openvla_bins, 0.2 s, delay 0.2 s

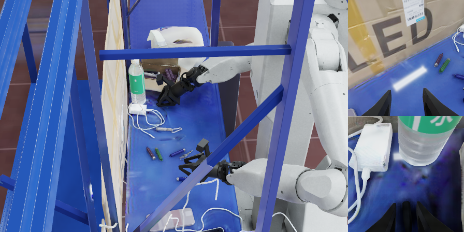R -60 -58 2357, -73 48 49, 5 -67 74, 24. L 36 167 1916, -84 -10 53, 51 -47 72, 37. Camera 1564, 0 -74 -68

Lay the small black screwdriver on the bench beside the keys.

128 129 127 127 127 127 0 128 128 128 128 128 128 106
